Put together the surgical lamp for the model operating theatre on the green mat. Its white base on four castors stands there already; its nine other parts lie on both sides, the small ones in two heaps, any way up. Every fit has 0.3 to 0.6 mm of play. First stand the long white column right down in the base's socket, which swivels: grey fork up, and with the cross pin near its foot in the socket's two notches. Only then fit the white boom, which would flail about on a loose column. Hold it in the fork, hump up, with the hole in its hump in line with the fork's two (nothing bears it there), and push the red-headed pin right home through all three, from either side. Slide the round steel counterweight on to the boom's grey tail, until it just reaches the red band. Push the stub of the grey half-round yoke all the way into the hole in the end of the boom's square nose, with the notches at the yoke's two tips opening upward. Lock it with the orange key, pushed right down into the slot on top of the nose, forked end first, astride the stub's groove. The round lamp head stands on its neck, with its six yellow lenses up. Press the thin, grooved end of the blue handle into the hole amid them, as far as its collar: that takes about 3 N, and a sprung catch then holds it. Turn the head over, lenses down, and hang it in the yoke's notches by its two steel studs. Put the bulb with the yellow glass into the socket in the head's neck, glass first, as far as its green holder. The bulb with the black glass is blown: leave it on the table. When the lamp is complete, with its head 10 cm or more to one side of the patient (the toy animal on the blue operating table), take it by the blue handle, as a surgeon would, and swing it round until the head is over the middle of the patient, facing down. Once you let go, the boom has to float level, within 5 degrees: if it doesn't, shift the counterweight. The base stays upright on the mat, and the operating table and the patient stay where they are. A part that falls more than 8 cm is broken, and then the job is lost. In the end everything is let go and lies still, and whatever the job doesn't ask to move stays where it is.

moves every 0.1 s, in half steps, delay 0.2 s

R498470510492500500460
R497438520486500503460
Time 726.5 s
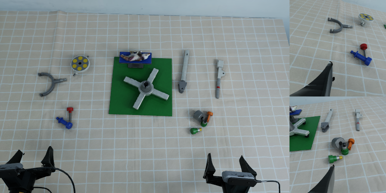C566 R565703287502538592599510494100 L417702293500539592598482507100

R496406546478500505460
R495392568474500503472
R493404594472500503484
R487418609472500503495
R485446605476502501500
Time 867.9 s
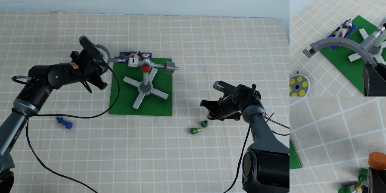C566 R563724328477597507592524469003 L472678352547572551568508427010

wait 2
L502500498498500502491
L504500496496498504491
L506500496
L504506494496500502491
L502508494
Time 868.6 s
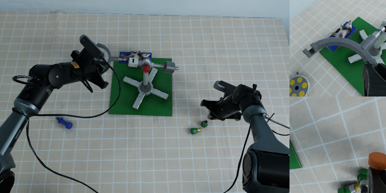C566 R563724328477597507592524469003 L473677352546572552569508428010

L500508494
L500508494
L500508494
L500508494
L500508496
L498508496
L498506498
L498504498
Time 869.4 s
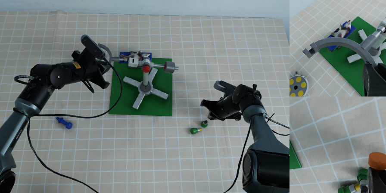C566 R563724328477597507592524469003 L473677351546572551568508427010

L498504498
hold
hold
hold
hold
hold
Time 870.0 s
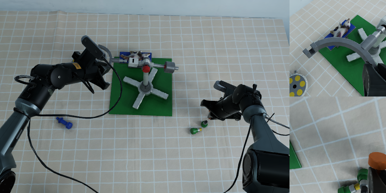C566 R563724328477597507592524469003 L473678351546573551568507427010

L504500500
L508502500
L510502500498500500491
L510502500
L508502502
L508498502
L508498502
L508498504
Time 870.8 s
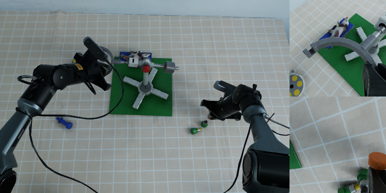C566 R563724328477597507592524469003 L474679350546574549568506427010

L508500504
L510502504
L510502504
L508502504
L508502502
L508502502
L508502502
L510502502
L508500502
L508500500
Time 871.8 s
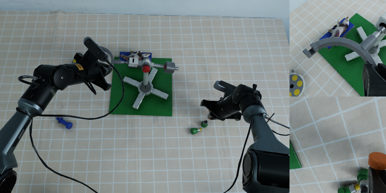C566 R563724328477597507592524469003 L474679351545574550568507427010

L508502500
L508500498
L506500498
L506500498
L506500498
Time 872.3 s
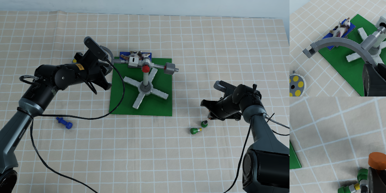C566 R563724328477597507592524469003 L474679351545574551569507428010

L506500498
L504500498
L504498498
L504500498
L504500498
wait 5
L494498500
L486496501
L482496501
L476496501
L478490507502502502491
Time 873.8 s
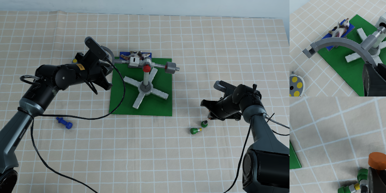C566 R563724328477597507592524469003 L474679351546574550568507427010

L481486511502504502491
L483486513502504502491
L487486513502504500491
L487486511
L486488509
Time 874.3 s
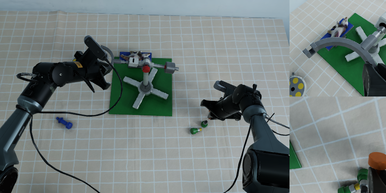C566 R563724328477597507592524469003 L474679352547574547565507424010

L486488509
L486488509
L486488509
L486488507
L486488507
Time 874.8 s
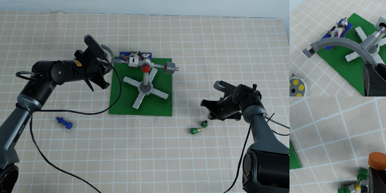C566 R563724328477597507592524469003 L474679352548574547564507424010

L488490507
L488492505
L488496505
L490498502
L492498500
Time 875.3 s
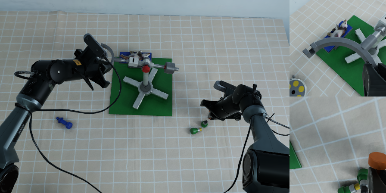C566 R563724328477597507592524469003 L474678352549573547564506424010

L494498500
L496498500
hold
hold
hold
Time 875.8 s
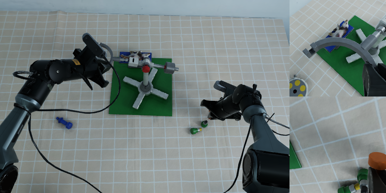C566 R563724328477597507592524469003 L473678352548573548565507424010

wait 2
L504500498500498498491
L510500498500498496491
L510502498
L510506500
L510508502
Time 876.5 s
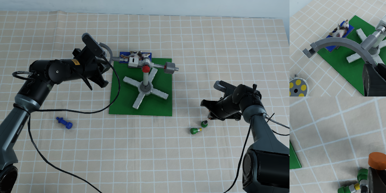C566 R563724328477597507592524469003 L473677352548573548565507424010

L512506501
L512508501
L512510501
L510512502
L508514502
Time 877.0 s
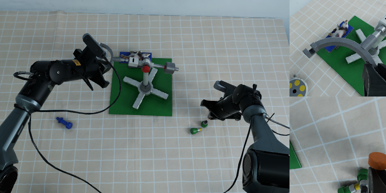C566 R563724328477597507592524469003 L474678352548573548565507424010

L508512502
L508510502
L508506502
L506506504
L506506502
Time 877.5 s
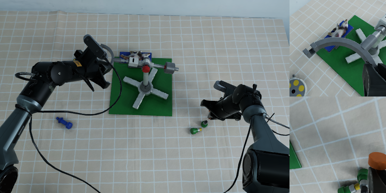C566 R563724328477597507592524469003 L474678352548573548565507424010

L506506502
L506506502
L504504502
L502504502
hold
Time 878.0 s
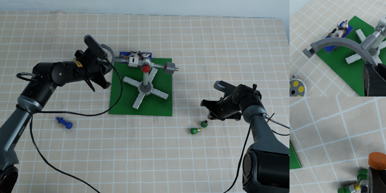C566 R563724328477597507592524469003 L475679352548573549565507425010

hold
hold
hold
L500498498498500506491
L500496498501498512491
L500492496501500518491
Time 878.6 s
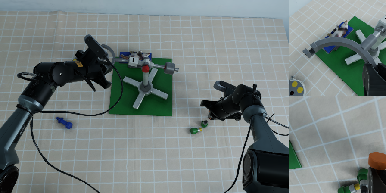C566 R563724328477597507592524469003 L475679352548573549566507425010

L500490494501500520491
L498488494501500522491
L498488494501500522491
L496490494501500516491
L496494496498500510491
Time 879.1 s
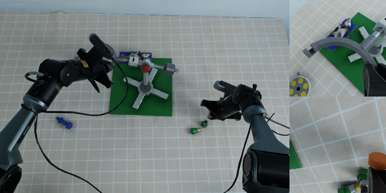C566 R563724328477597507592524469003 L476678352540577550566515426010

L494496496
L494496496
L494496496
L494496496
L496498498
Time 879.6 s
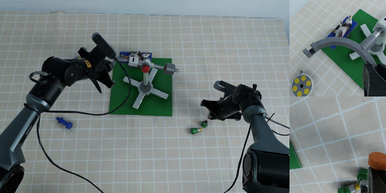C566 R563724328477597507592524469003 L476677352537578550565516426010

hold
hold
hold
hold
L504500500500502500491
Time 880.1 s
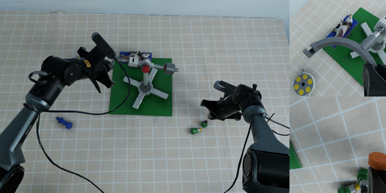C566 R563724328477597507592524469003 L475677352536579550565517426010

L508500502502504500491
L512502501502506500491
L514504503504506500491
L512504501510506498491
L512504501514506497491
L508502504504502498491
L506500504492498500491
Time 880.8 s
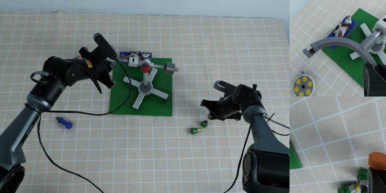C566 R563724328477597507592524469003 L477677352537577551563519425010

L506498504486498501491
L506496504482496499491
L506500500496498498491
L506502498508500498491
L504502498510502498491
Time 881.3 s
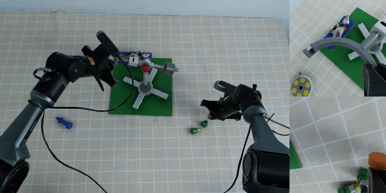C566 R563724328477597507592524469003 L478677352537581547563515424010

L504500500508502498491
hold
hold
hold
hold
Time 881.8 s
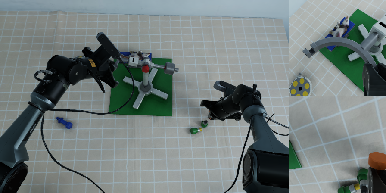C566 R563724328477597507592524469003 L478677352537579549563517424010

hold
hold
hold
hold
L502500498
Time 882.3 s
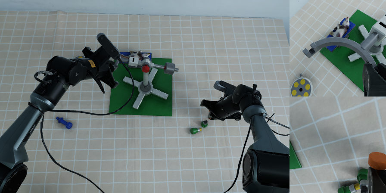C566 R563724328477597507592524469003 L479678352538578549563518424010

L504500494502500496491
L502502496508500496491
L502504498512502497491
L502500500502500500491
L500498500490498500491
L500496500482496501491
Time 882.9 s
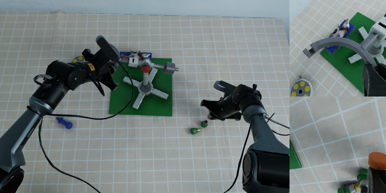C566 R563724328477597507592524469003 L479678352539576552563520425010

L500494500478496501491
L500498500490498500491
L498500498504500500491
L500502500508500500491
L500500500506500500491
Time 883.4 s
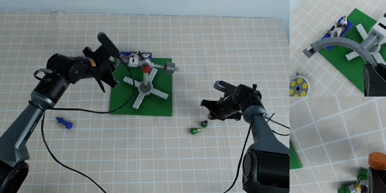C566 R563724328477597507592524469003 L479678351538579547563515424010

hold
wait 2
L502500502
L504502502500498502491
L508502502
L510502502
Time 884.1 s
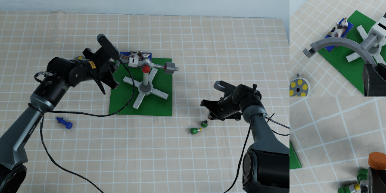C566 R563724328477597507592524469003 L479678351538578549563517424010

L508502502
L506502504
L506500504
L504502504
L504502504
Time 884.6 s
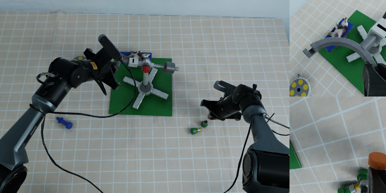C566 R563724328477597507592524469003 L480678351537578550563518425010

hold
hold
hold
hold
R521484487506498494498 L500498500500498504491
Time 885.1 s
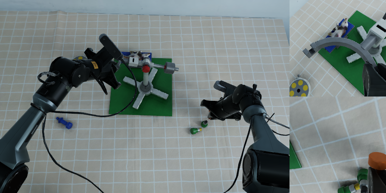C566 R563724328477597507592524469003 L480678352537578550564517425010

R543466474511494489498 L498496500500500506491
R559462447515482483498
R567468429515470479498
R548492426507460480498 L500500500500500502516
R533510434501454480498 L500500500500500502516
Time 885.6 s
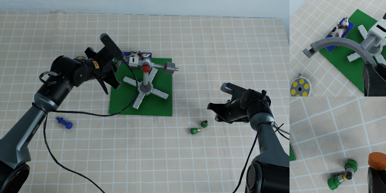C566 R571717319484598513596519479003 L480678352535579550563519425011

R513526447497450484498 L494480492500500498512
R506534456493450486498 L483462485
R500542462491452488498 L474458453498504504521
R498548466491452488498 L468454423499508512521
R497552476494466492498 L457488398497516524511
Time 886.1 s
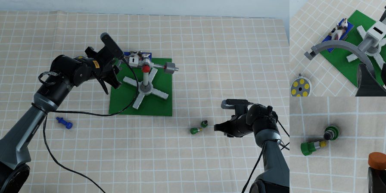C566 R574721309489599506599511506003 L480674350536579549563519424034

R495556486496478496498 L452526382498522534500
R496548494498488498498 L444554379496526540500
R496540498498492500498 L440562379498530542500
R496526500 L432566387500530544500
R496518498 L427570395500532546500
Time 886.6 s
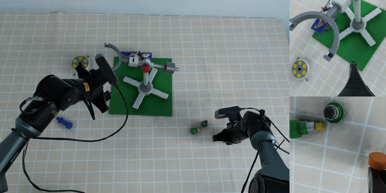C566 R574729306492600503598507520003 L470677324525587543545529415045

R496512496 L422590422499532554500
R496512496 L417606444495534564500
R494512496 L416614470492536573500
R494512496 L417614486490538577500
R496508498 L420612500486538579500
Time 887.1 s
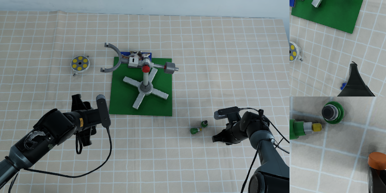C566 R574730306492600503597507521003 L457693311504592539515538409045

R496506498 L422610506484540581500
L424600510482542579500
L426592512480542579500
L430580511480542573500
L434572511479540569500
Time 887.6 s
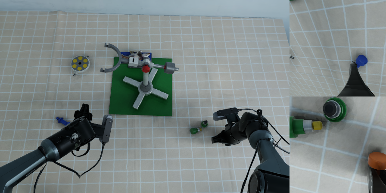C566 R574731306492600502597508522003 L442715314464587535468523408045

L446552507483532555500
L458536504486524543500
L470518497489514527500
L476510495493506516500
L478504491495502512500
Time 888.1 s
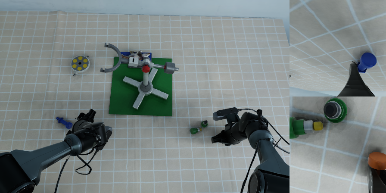C566 R574731306491600502597508522003 L436723317449578536448505415045

L480502491494502510500
L480502491494502510500
L480504491494500510500
L482502493496500508500
L488502495
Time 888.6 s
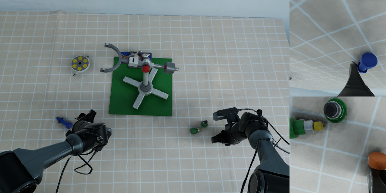C566 R574731306491600502597508522003 L435723316447577536447503415045

L494500498
hold
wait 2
L486516509
R500500500 L473532517
R500500500500502500514 L473536519
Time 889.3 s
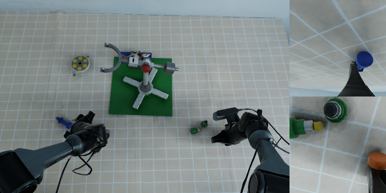C566 R574731306491600502597508522003 L432724316444575535447499415045

R500500500500502500514 L481534519
R504470498500502500510 L489528517
R508448498 L493524512
R508444498 L498520508
R502446504492502490526 L502514506
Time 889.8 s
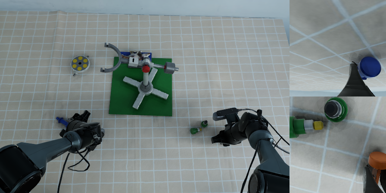C566 R574729306491600502597508522015 L427729319444575535446498416045

R496452508483504481526 L504508504
R498462508485504483514 L506506504
R498478510483508477500 L506506502
R499490512483508473500 L506506502
R499492514485510473500 L504504502
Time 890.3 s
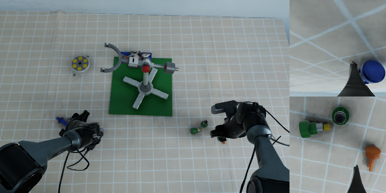C566 R572721308499600495598502521041 L427730319444575535446499416045

R501492514491508474500
R503490514493508476500
R503490514495506478500
R503488516497508478500
R503488516497506478500
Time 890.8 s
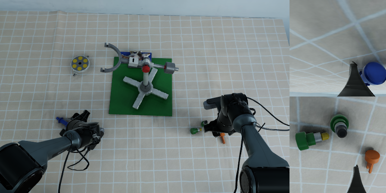C566 R570721311515598487598487517041 L427731320445576535446500416045

R504490510499506484500
R506490506500504490500
R508490502500504494500
R508492502
R508492502
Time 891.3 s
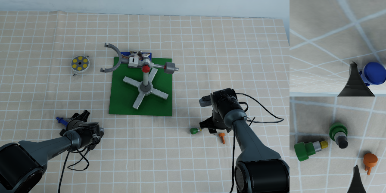C566 R570721312521597486597481515041 L427731320445576535446500416045

R508492502
R506492502
R504494502
hold
hold
